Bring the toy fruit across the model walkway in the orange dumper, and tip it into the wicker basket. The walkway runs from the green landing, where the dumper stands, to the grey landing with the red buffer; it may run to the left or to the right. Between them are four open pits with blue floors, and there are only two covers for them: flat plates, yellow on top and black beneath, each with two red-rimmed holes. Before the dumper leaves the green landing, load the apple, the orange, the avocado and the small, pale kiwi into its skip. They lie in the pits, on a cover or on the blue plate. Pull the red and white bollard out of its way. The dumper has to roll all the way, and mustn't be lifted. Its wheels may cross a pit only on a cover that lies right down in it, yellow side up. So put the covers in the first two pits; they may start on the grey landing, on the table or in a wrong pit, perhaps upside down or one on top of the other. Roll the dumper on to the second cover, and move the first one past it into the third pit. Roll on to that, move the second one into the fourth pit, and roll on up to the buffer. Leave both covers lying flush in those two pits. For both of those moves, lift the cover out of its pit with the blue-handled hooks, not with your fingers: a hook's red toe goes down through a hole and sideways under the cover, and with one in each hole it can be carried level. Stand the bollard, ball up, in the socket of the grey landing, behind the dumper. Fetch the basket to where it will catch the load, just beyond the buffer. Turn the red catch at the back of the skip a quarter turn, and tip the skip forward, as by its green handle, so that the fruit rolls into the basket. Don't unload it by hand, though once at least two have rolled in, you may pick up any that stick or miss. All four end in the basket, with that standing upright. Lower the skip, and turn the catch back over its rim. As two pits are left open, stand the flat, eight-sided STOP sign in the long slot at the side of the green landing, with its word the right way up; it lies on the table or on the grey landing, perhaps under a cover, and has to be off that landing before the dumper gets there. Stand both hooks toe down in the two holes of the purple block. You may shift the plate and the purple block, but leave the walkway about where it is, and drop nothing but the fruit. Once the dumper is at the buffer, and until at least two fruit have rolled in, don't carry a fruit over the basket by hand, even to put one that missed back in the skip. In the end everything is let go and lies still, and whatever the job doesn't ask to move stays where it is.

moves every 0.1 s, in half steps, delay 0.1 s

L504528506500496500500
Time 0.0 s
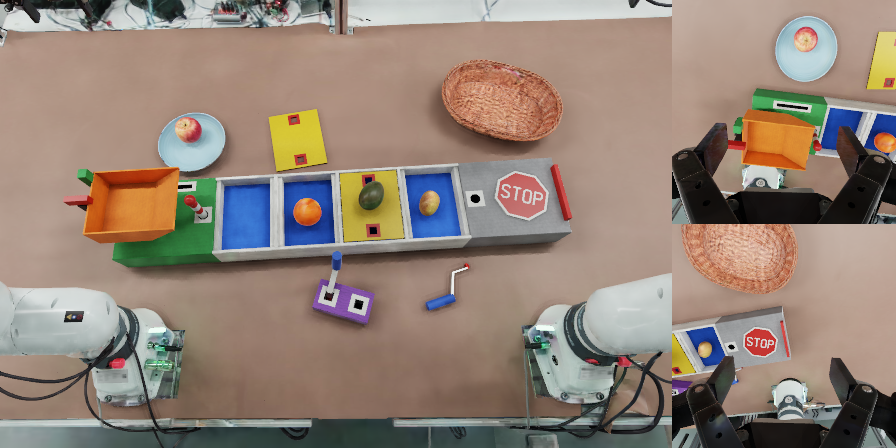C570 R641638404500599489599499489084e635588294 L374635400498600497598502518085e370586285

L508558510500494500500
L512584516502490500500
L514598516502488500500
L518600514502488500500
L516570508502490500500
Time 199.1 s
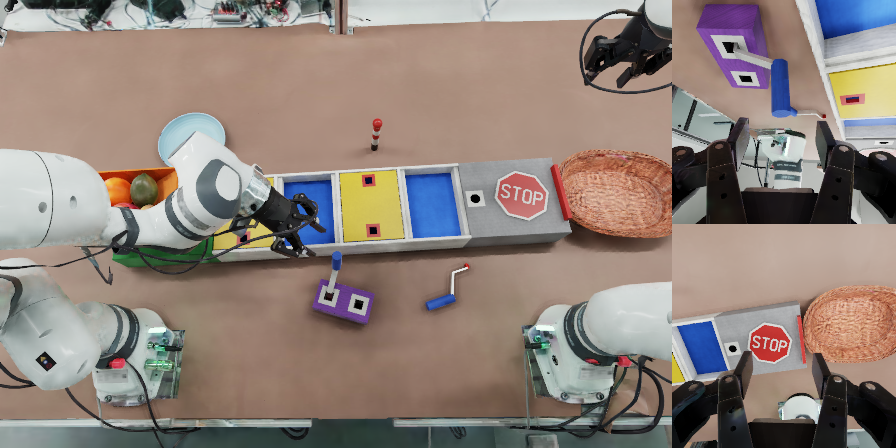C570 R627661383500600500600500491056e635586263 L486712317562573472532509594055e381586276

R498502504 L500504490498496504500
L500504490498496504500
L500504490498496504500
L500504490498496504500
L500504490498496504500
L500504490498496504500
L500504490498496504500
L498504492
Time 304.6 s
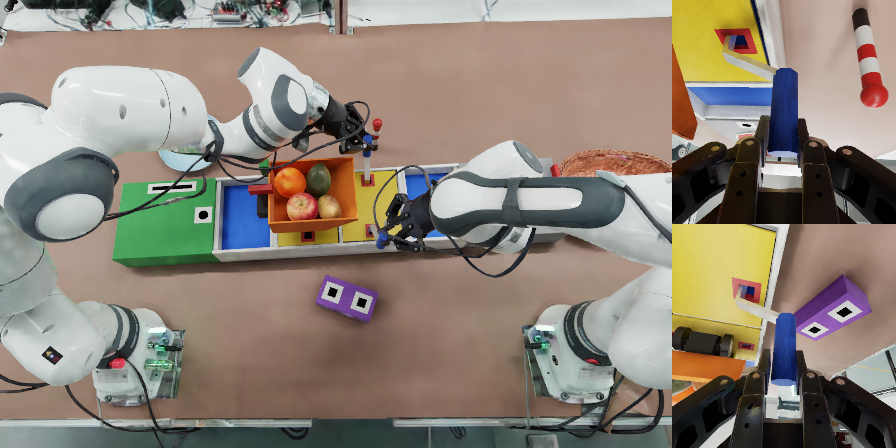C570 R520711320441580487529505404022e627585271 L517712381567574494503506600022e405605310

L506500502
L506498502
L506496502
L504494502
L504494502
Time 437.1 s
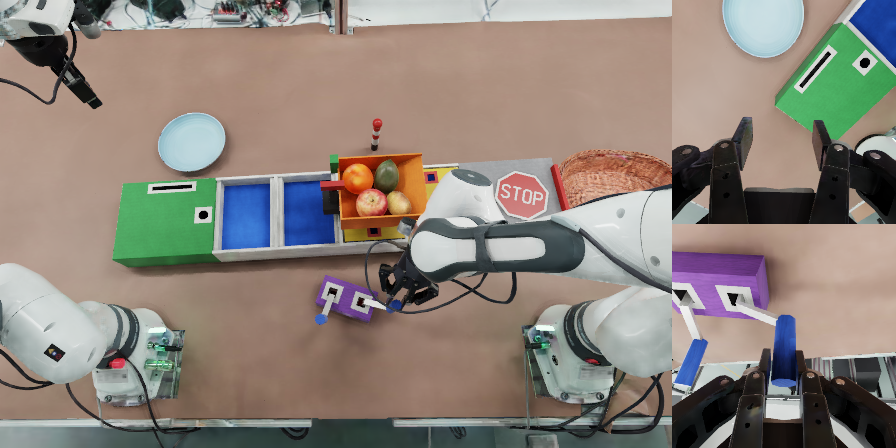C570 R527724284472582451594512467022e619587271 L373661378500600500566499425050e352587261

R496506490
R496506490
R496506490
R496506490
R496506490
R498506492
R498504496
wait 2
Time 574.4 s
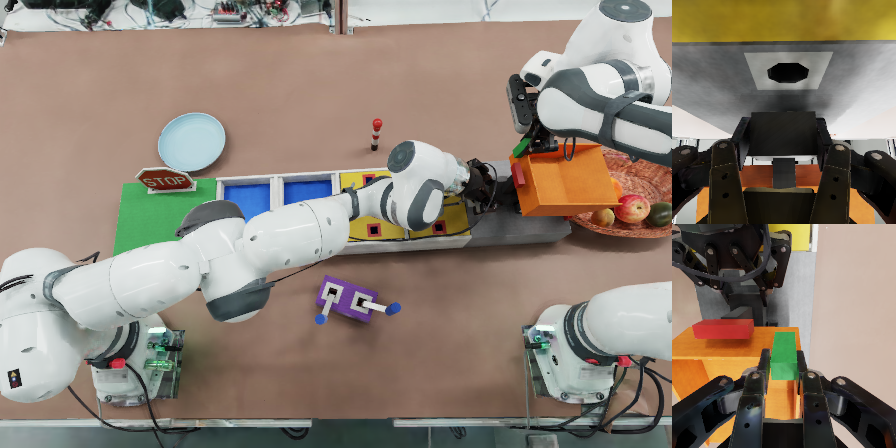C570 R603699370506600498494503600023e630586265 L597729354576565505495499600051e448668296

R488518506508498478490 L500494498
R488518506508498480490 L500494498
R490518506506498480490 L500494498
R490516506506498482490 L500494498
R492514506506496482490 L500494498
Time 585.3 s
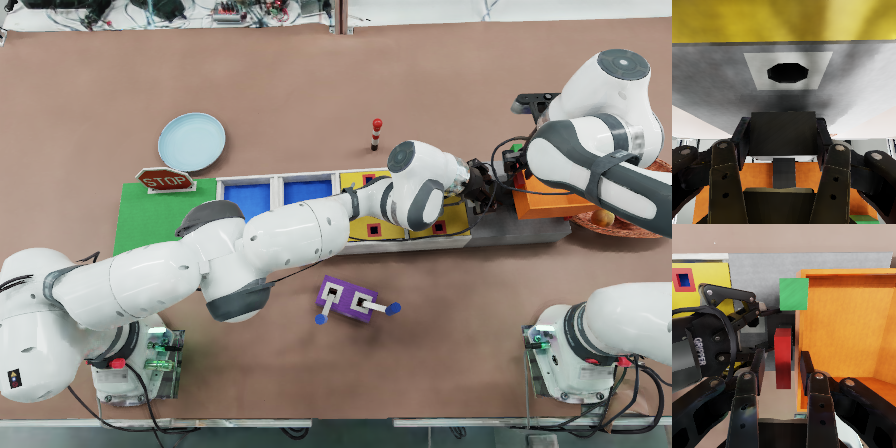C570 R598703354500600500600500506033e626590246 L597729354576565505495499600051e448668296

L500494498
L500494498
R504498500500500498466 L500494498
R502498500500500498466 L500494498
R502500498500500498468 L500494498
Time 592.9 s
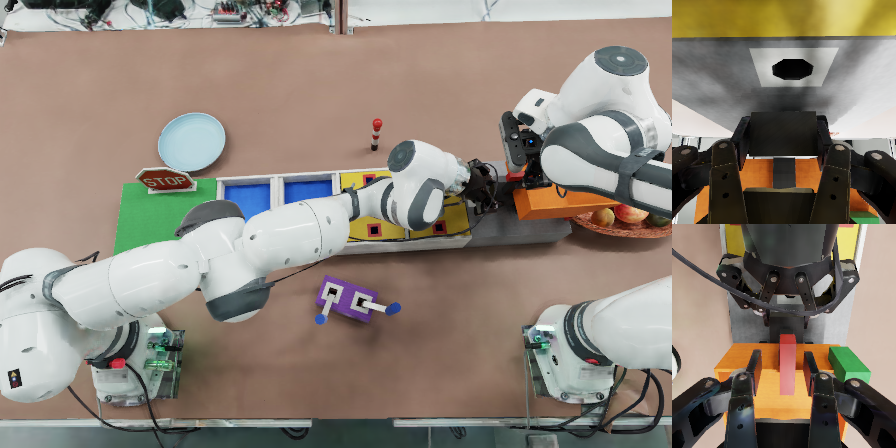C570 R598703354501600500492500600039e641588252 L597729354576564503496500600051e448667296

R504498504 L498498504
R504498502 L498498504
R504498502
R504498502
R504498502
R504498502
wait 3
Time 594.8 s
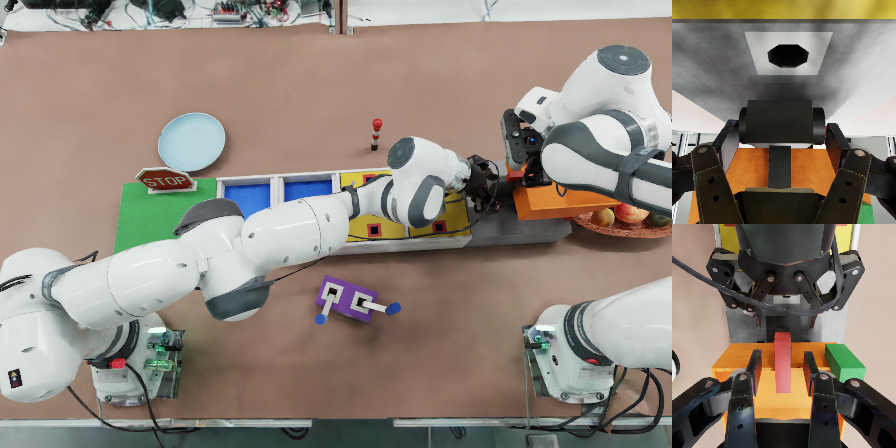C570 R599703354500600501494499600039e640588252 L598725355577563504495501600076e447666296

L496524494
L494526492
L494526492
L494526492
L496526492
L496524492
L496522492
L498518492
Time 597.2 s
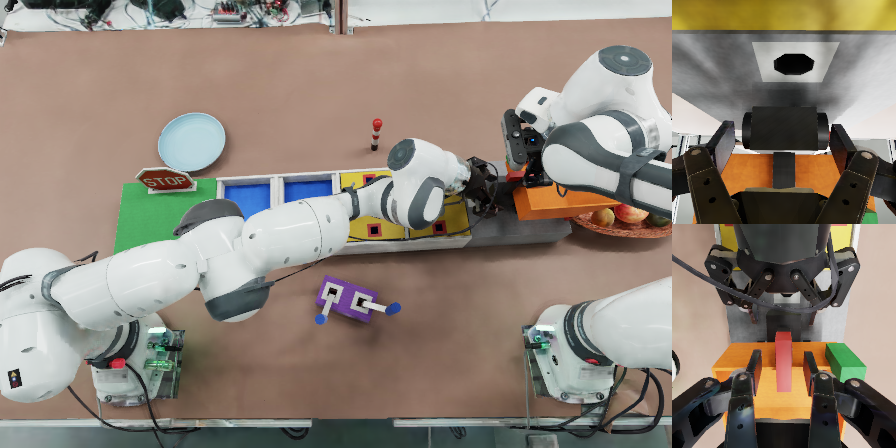C570 R599702354500600501494499600039e640588252 L597728354576565503495501600076e448666296

L500506502
L500506502
hold
hold
hold
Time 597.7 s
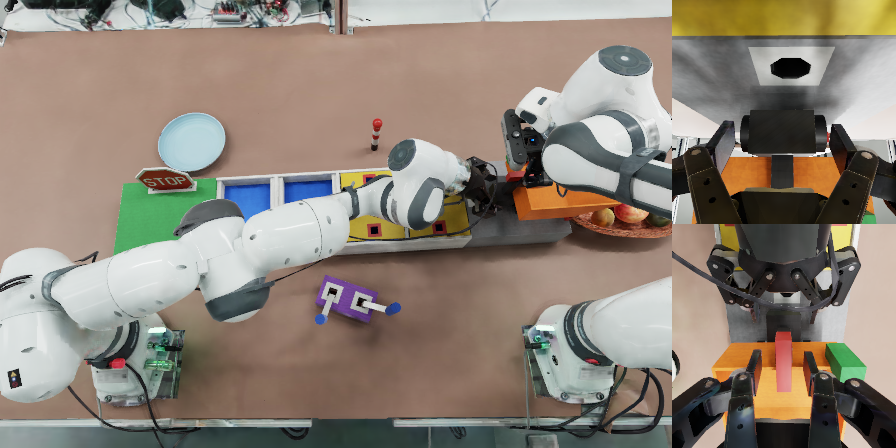C570 R599702354500600501494499600039e641588251 L597728354576565504495500600076e447663296

hold
R500474500 L482482500
R500446500 L460464497
R498416500 L438446497
R496392502 L418430486
R488384508502494496515 L406430480496508502500
R480388514504490494515 L398436482498510506500
R474400515506486492514 L400448482498510508500
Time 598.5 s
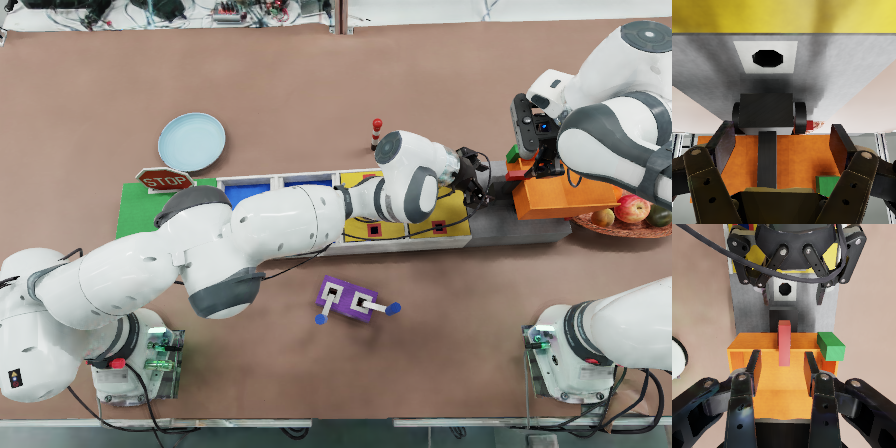C570 R598686355499600503493497600053e643590246 L587720358576565506493498600076e445647296

R464408521506482490500 L396458488500512508500
R459414529508480486500 L394466490500512510500
R457414535508478484500 L390468492502514510500
R467436529506482486500 L414472482500514508500
R461452545504482484500 L414470484500514508500
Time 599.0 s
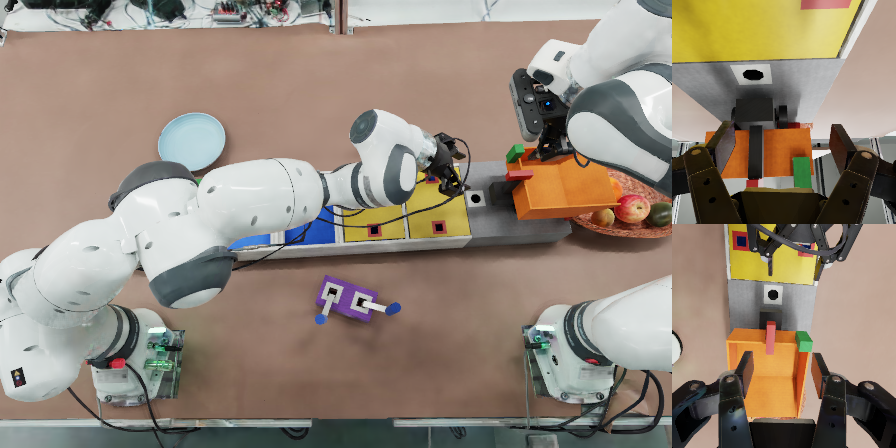C570 R591670358501599511484490598054e643591245 L571715363572569506495496600076e438630296

R453468561504480484500 L410468486502516508500
R442474577504476482500 L400468494504516510500
R446486571500480484500 L418472490502516508500
R440498581500480484500 L414470490502516508500
R438506591502480484500 L412468492504518508500
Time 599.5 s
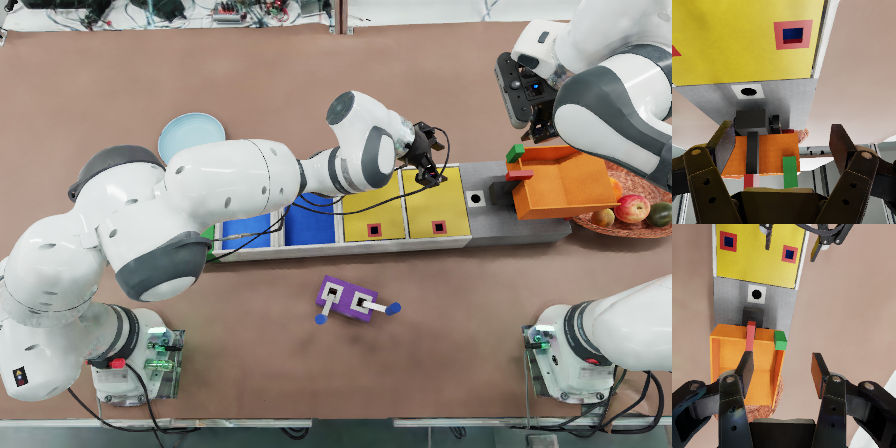C570 R585664365506598516476485596054e640589250 L558711367568573505499495600076e431620297

R430508600504478482500 L402468496506518510500
R440508585502482486500 L420472488504516508500
R436510587502480486500 L416468488504516508500
R434508593504480486500 L414468488504518508500
R428508600506478484500 L404466492504518510500
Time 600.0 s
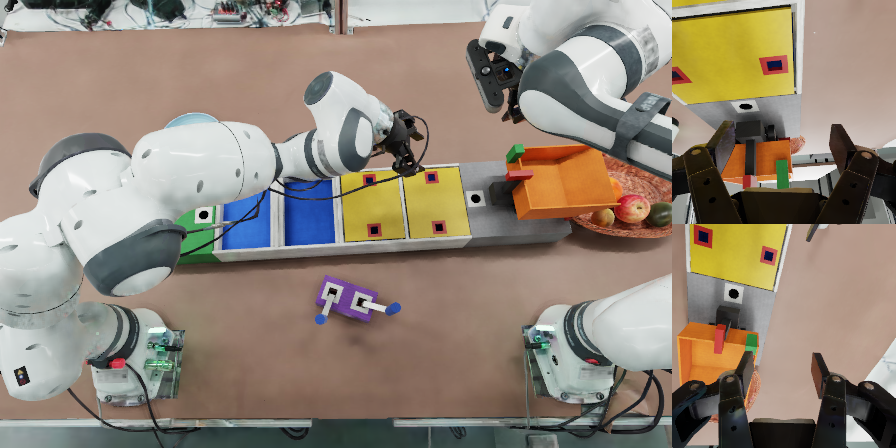C570 R576664377510597522467483593054e635586262 L545708372564577504503492600076e425612297

R436510585502482486500 L422470488504516506500
R428512582502480486500 L418468488504516506500
R422514584504480484500 L416468488504518508500
R414512590506476484500 L406466492504520510500
R426514574504480486500 L424468488504518506500
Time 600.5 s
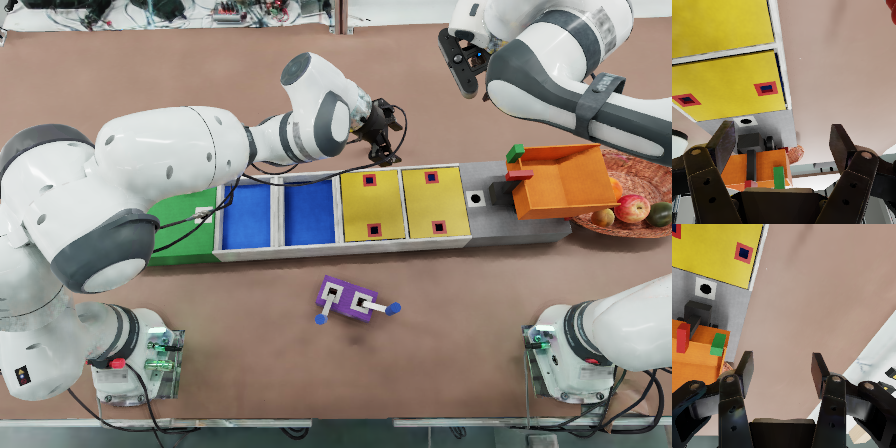C570 R567663388514595528457480588054e629585273 L531705377558581504507490599076e418606296

R417516562504480486500 L422466488504518506500
R407516554504480484500 L418466488504518506500
R393514548506478482500 L410466492504518508500
R409516540504484484500 L428470486504518504500
R407520526504486484500 L426468486504518504500
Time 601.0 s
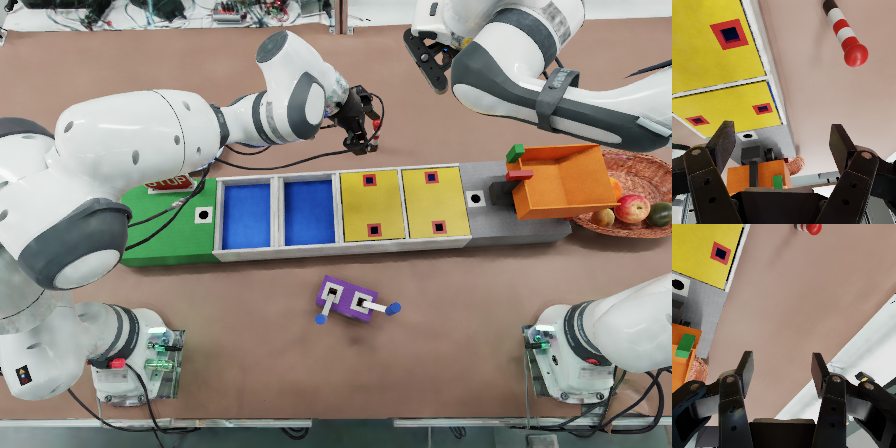C570 R553663394516593534445479581054e623587282 L517701382554584504511489599076e411601295

R406522516504488482500 L422468486504518506500
R398522508506486482500 L414466492504520508500
R414520506504490484500 L430468486504518504500
R416536506504488482500 L428466486504518504500
R418552510504488480500 L422466484504520504500
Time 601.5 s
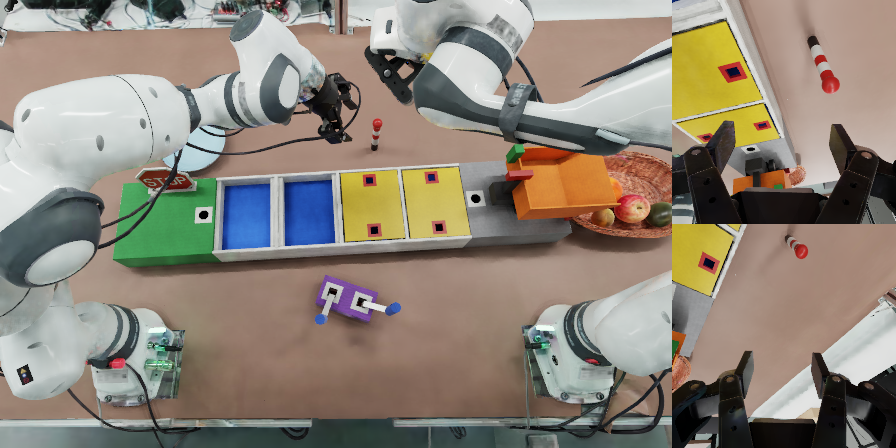C570 R539663392519590540437480575054e617589288 L503697386549587504515487598076e405597295

R412566510506484478500 L414466486504520506500
R424560512504488482500 L432468482502518504500
R436576515504490482500 L428466480502518504500
R450588521504490482500 L426466478504520504500
R453602523506488480500 L416464480504522506500
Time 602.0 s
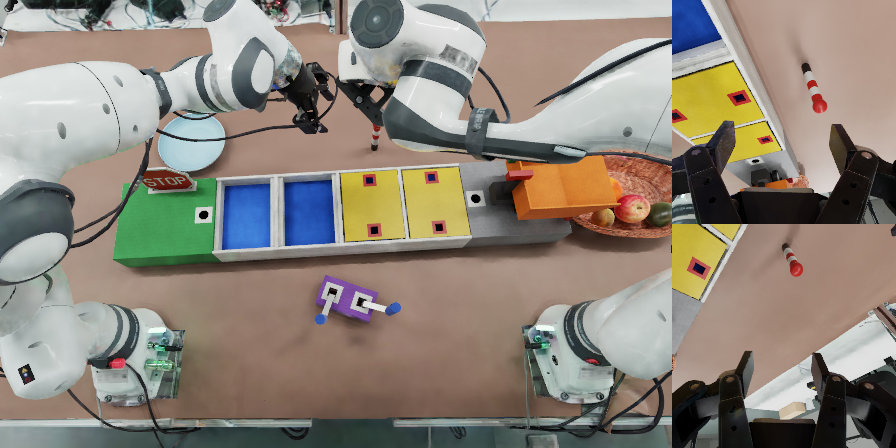C570 R530672391524586545429483569054e611592294 L489694390543590504519487597076e398594294

R460586521504490484500 L435468477502520504500
R460594521504490486500 L431466472502520504500
R462600521506488486500 L427466472502520504500
R461608523508486484500 L417464472504522504500
R466596517506488486500 L435468471502520502500
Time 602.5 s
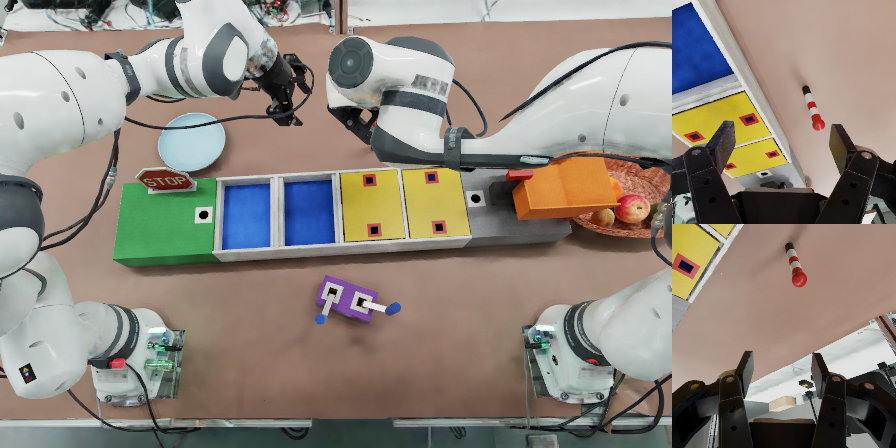C570 R526685393528582550423488563054e605595299 L475690392537593503525487596076e391591292

R468604513504488486500 L431466466502520502500
R470606515506488486500 L429466464502522504500
R470614517506486484500 L419464464502522504500
R474598513506488488500 L437466465502520502500
R474606513506488486500 L435464463502522502500
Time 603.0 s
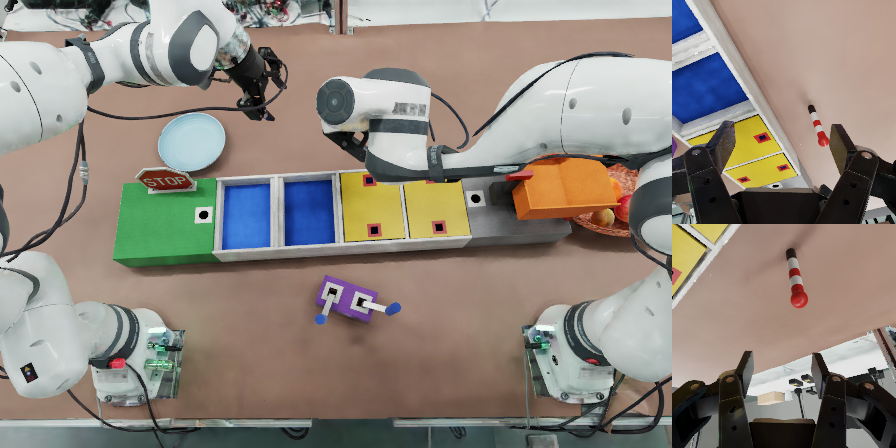C570 R523700394531578554418493557054e599600305 L460686392532595502529488595076e384589289

R474608515506488486500 L431464458502522502500
R472616515508486484500 L421464458502524504500
R472600513506488486500 L439468459502522502500
R472594513506490488500 L437466459502522502500
R472586515506490490500 L433466456502522502500
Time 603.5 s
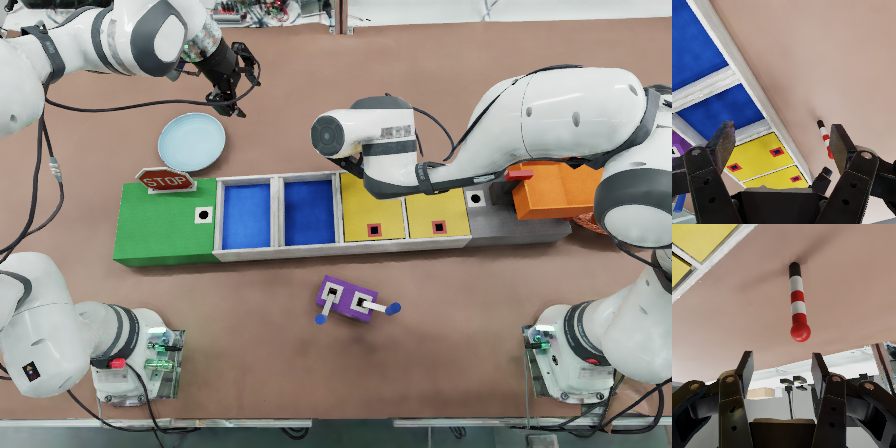C570 R522714395533574558415498552054e594606309 L446683391526596501534489593076e376587286

R470586519506488490500 L423464456502522504500
R472572517506490492500 L443468459502520500500e451492455
R474558515504494494500 L439466459502522500500e451494453
R476542513504496496500 L435466457502524502500
R476532513 L425464456502524506500
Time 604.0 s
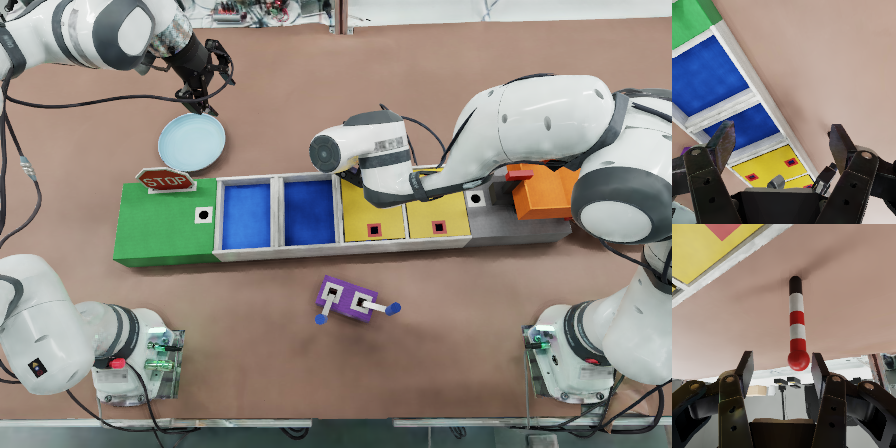C570 R521721396534572561413500549054e591609311 L431679389522598500539491592076e369586281

R478528513 L447468459504522502500
R480530512 L447466459504522502500
R482532510 L441468459504522504500
R482532510 L427466458502524506500
R482532510 L445470463502522502500
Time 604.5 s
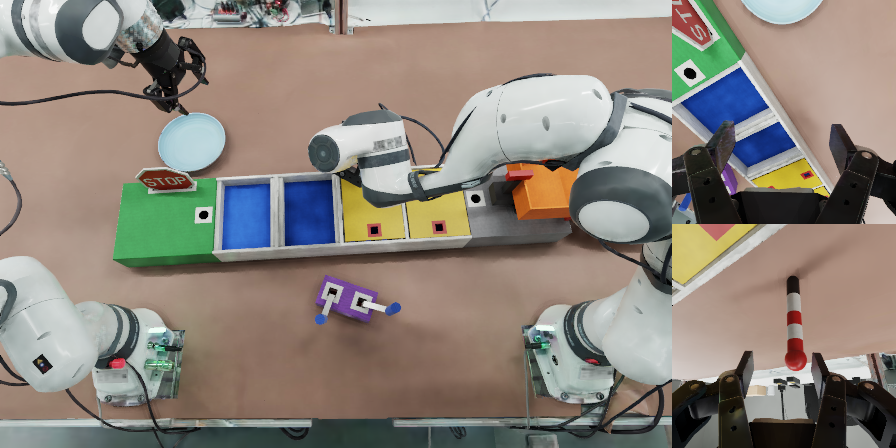C570 R521721396533572561413499549054e590610311 L417675387515599499544494590076e363585277

R482532510 L441468463504522502500
R482532510 L437468463504524502500
R482532510 L427466460504524504500
R484532508 L447470463502522502500
R488526506 L443468463502522502500
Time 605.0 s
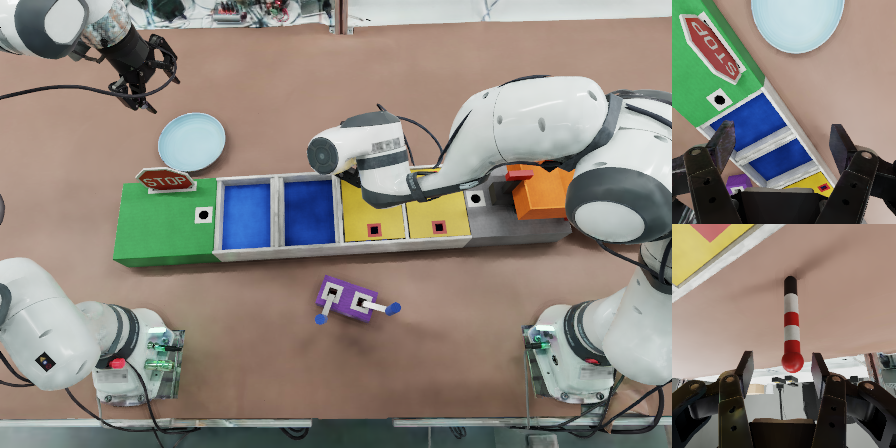C570 R519723397533571562412499548054e589611312 L403671385510599499548496588076e358586272

R494516506 L439468463504524504500
R498504504 L427466464504524504500
R502494502 L447472467504522502500e477506453
R504490498 L445470465502522502500e477506451
R506492496 L445472465502522504500
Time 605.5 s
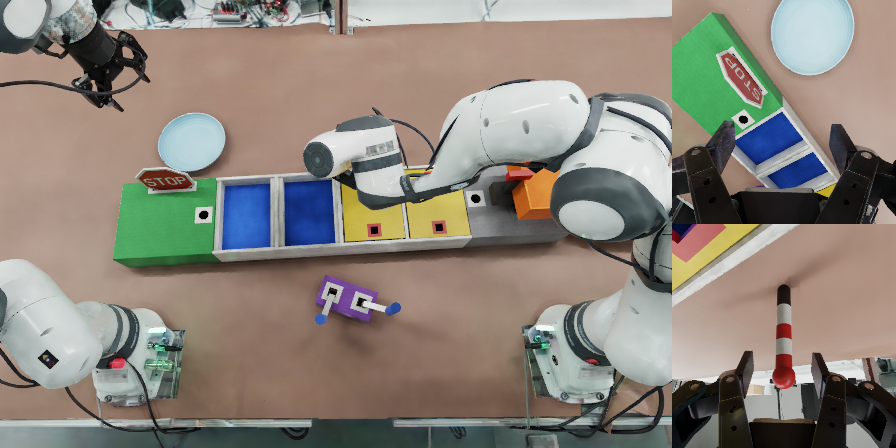C570 R517725398533571562412499547054e587614313 L389667383506600499552498586076e354586268

R508494494 L447472467504524504500
R506494494 L455470469504522504500
R506494494 L475474471504520502500
R506494494 L481476472502520500500
R506494494 L487480474502520500500
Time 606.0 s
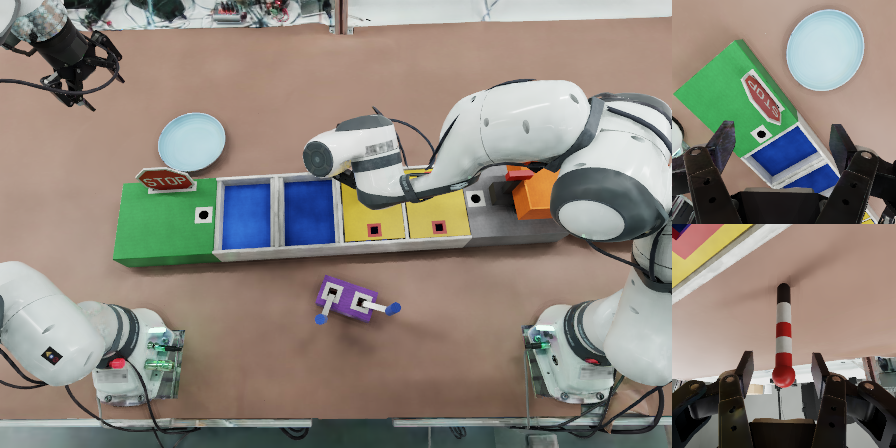C570 R518725398534571562412500548054e587614313 L378664381501600499555500584076e353587264

R506494494 L487480476502520500500
R504494494 L487482478502520500500
R504494494 L489480478502518500500
R504494494 L491480478502518498500
R504494494 L492480480504518498500
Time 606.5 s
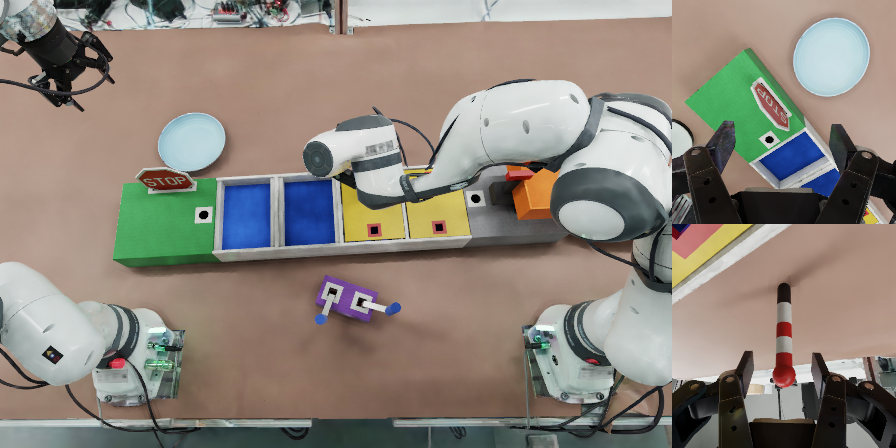C570 R518725398534571562412500548054e587614313 L374664380499600499556502583076e352587263

R504494494 L492480480504518498500
R504494494 L498480480502518498500
R504496494 L504482480502518498500
R504498494 L508484480502518498500
R506500494 L510486482502516498500
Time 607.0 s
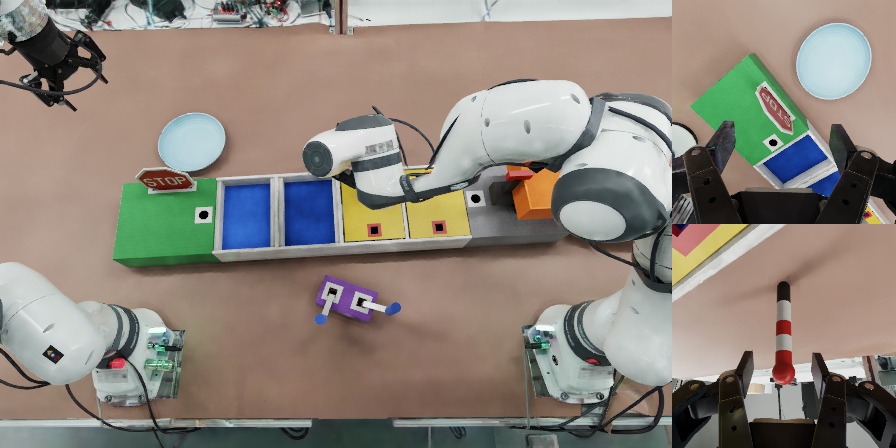C570 R518724398534570563412499548054e587614313 L372663380498600499557502582076e351587262

R506502496 L510486482502516496500
R504502496 L510486482502516496500
L510486482502516496500
L512486482502516496500
L512486482502516496500
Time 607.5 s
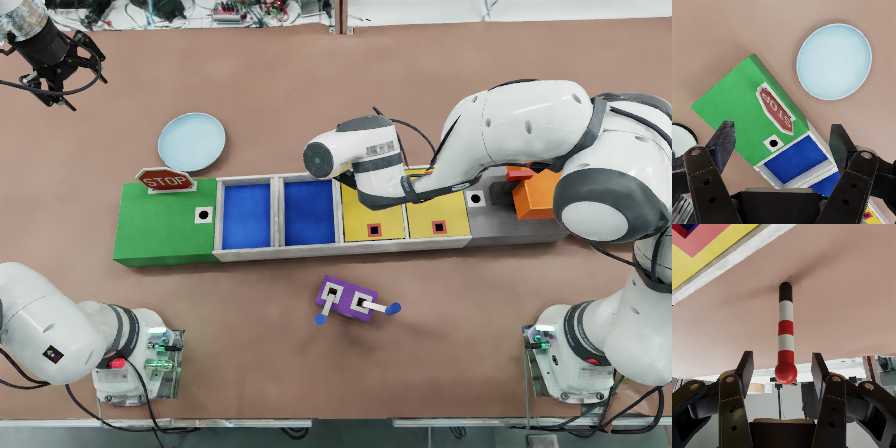C570 R518725397534570563412500548054e587613313 L371663380499600499558502582076e351587262

L512486482502514498500
L512488482502512498500
L512492484502512498500
L512492484502512498500
L512492484502512498500
L512494484502512498500
L512494484502512498500
L512494484502512498500
L512494484500512498500
L512494484500512498500
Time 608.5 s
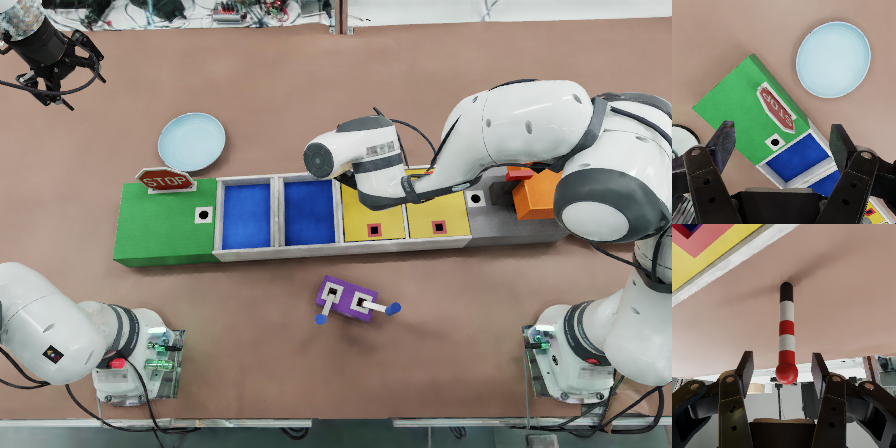C570 R518725397534570563412500548054e587613313 L371662380499600500560501580076e350588261

L512494486502508498500
L512494488502508498500
L512496488502506498500
L512496490502506498500
L512496490502506500500
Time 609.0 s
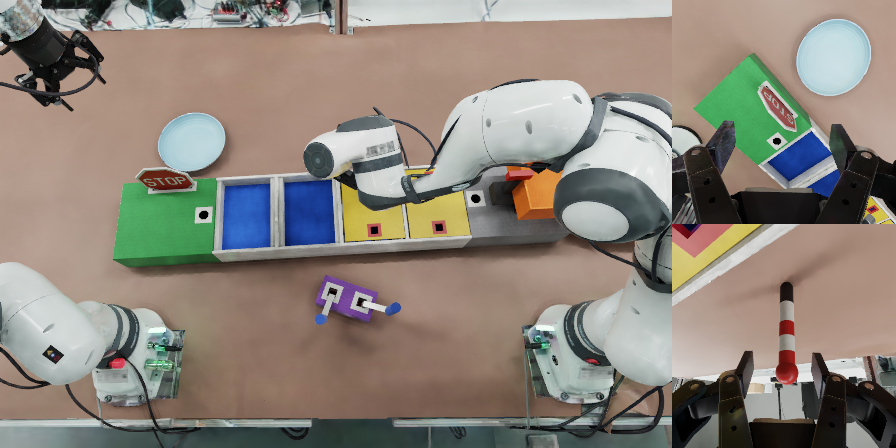C570 R518725397534570563412500548054e587613313 L371662379499600500560501580076e350588261

L512496492502506500500
L510496492502506500500
L510496492
L508496492
L508496492
L508496492
L508496492
L508498492
L504498494
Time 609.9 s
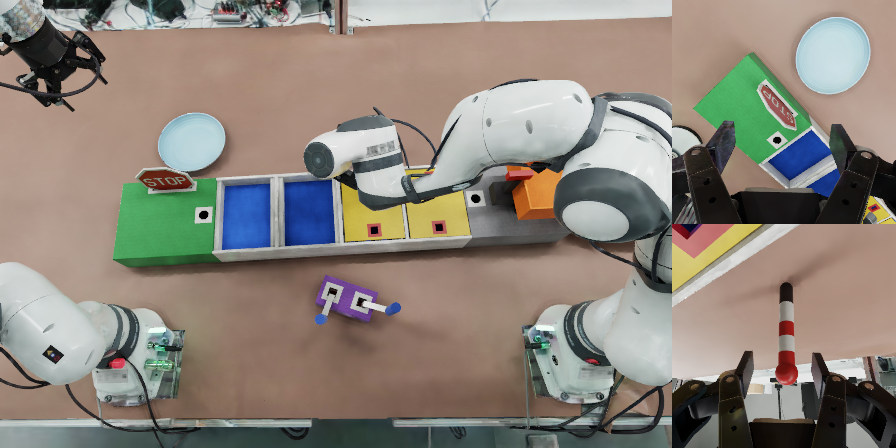C570 R518725397534571562412500547054e587613313 L373661378499600500562500579076e350588260

hold
hold
hold
hold
hold
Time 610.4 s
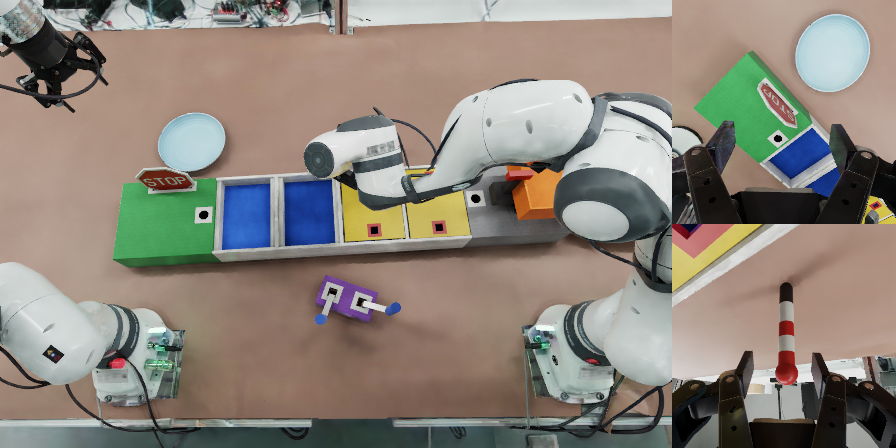C570 R518725397534571562412500547054e588613313 L373661378500600500562500578076e350588259

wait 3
R504512516
R507522530
R507522530
R507530536
R505536536
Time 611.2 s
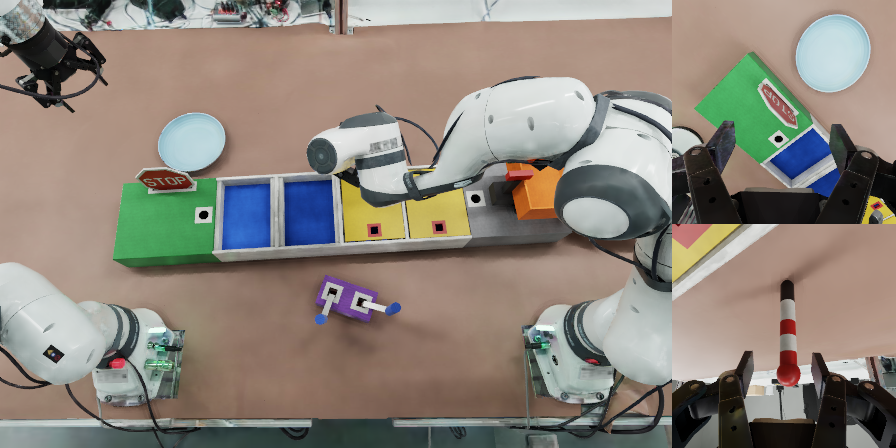C570 R520726399534571562413499549054e588613314 L373661378499600500563500578076e350588259

R503540534
R497534530
R495530530
R493524532504496496500
R493524534504496496500
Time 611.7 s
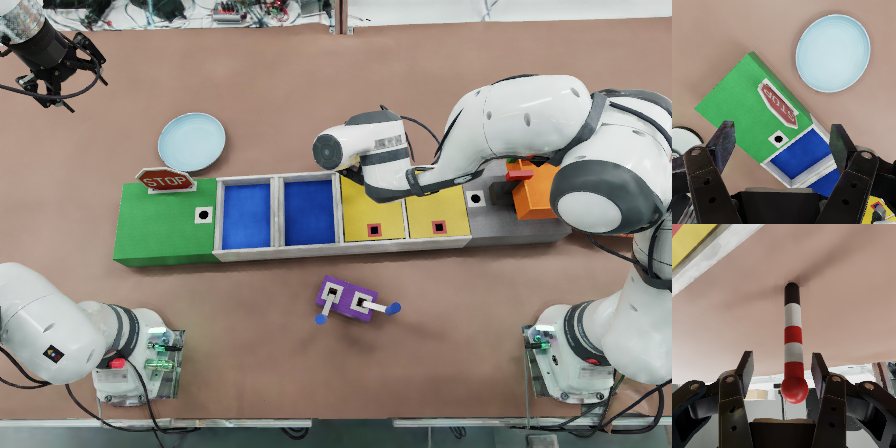C570 R523730401534572560413500549054e588615316 L373661378499600500563500578076e350588259

R493524536504496496500
R491526538504496498500
R489524538506494498500
R487520536506494498500
R485516532506496496500
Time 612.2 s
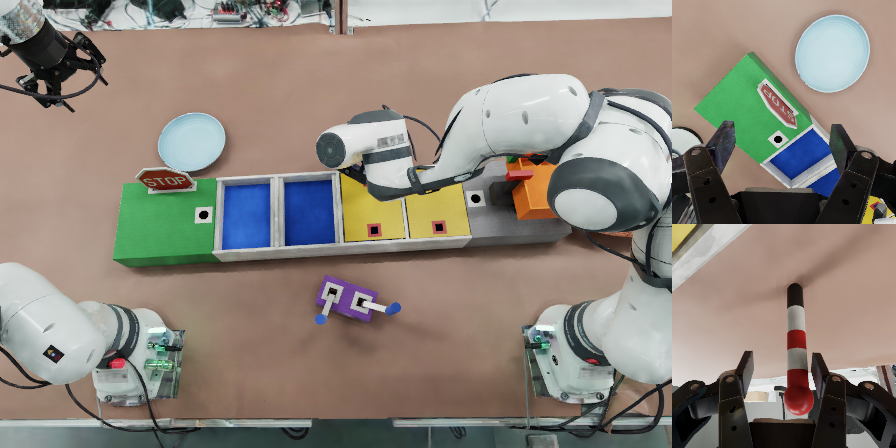C570 R524732403534573560413500549054e588615317 L373661378499600501563500578076e350588259

R483514528506496496500
R483512528506496496500
R481510528506496496500
R481510528506496496500
R481510528506496496500
R483512528506496496500
R483512528506496496500
R483510524506496496500
